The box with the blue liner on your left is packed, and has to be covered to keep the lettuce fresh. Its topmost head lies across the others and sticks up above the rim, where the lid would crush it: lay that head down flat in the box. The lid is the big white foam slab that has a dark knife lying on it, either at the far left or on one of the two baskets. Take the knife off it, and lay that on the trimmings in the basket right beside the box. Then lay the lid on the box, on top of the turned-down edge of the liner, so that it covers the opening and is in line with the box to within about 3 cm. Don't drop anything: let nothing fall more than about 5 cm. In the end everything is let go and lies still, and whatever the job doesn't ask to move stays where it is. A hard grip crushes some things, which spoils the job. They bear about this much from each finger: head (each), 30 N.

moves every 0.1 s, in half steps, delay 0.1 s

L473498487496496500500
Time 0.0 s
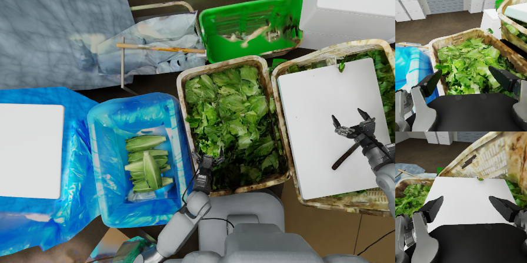C586 R631760278478558578596500527101e688716136 L500798247515559579599497484101e433758112

L447496473492494500500
L433490469490492502500e449414482
L431490469490492504500e443402487
L431490469492494506500
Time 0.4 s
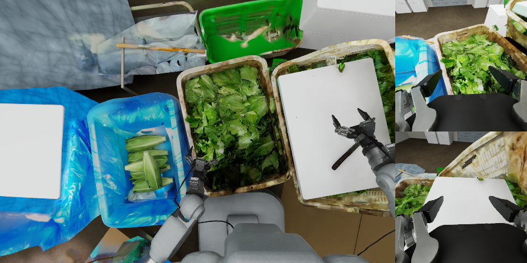C586 R631760278478558578596500527101e688716136 L489797241511565575599495489101e428748108

L432492467492492504500
L432492467490492502500e486426461
L432492467490492502500e488424463
L429494469492492504500
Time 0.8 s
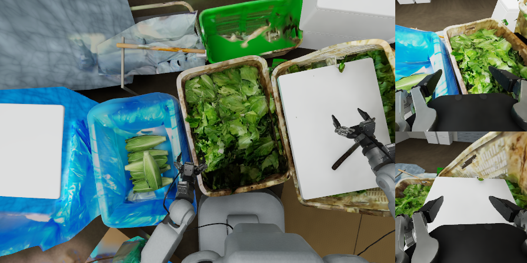C586 R631760278478558578596500527101e688716136 L476796234507570571600496495101e425735100

L432498465492492502500
L432498463490492502500e512450455
L430500465490490504500e506440464
L432500465492492504500
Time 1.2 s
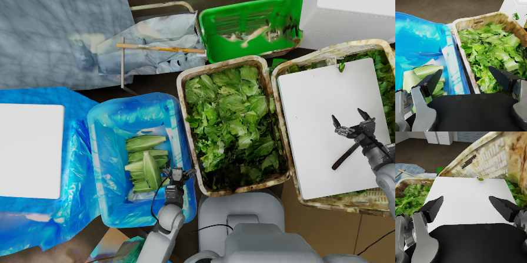C586 R631760278478558578596500527101e688716136 L463795227502574567600496500101e428726091

L434504461490492502500
L430506461490490502500e516450469
L432504463492492502500e509438476
L432510457490492504500
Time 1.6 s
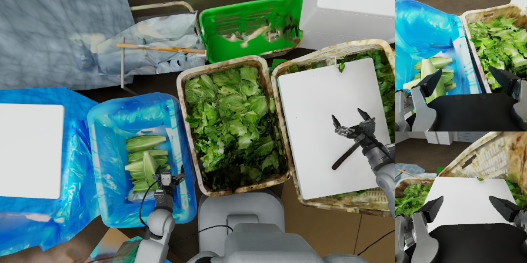C586 R631760278478558578596500527101e688716136 L451796219500579562600496505101e431718085

L432510457490492504500
L436510457490492502500e511446483
L432510459492492502500e506434490
L438510459490492502500
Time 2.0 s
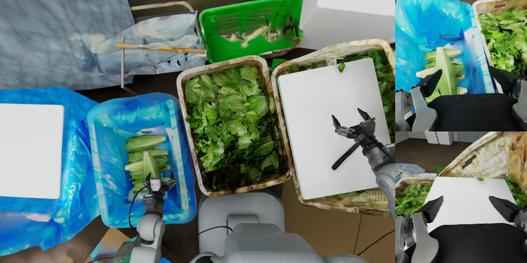C586 R631760278478558578596500527101e688716136 L439798211496582557599497511101e434709081

L446508463492492502500
L457506474494494502500e502462498
L473504485e496462506
L481504487
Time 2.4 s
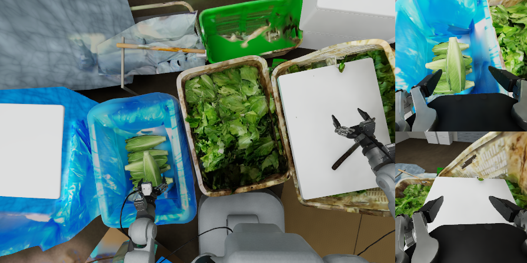C586 R631760278478558578596500527101e688716136 L431800205493585553599499515101e435702080

L481502487498498500500
L477502485
L481502489496498502500
L483502489
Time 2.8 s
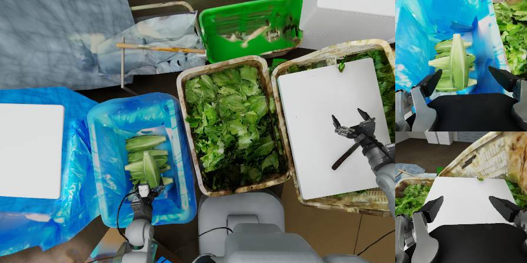C586 R631760278478558578596500527101e688716136 L428800203492586551599499516101e435700080

L486502493
L486502491498498500500
L484502491
L488500493
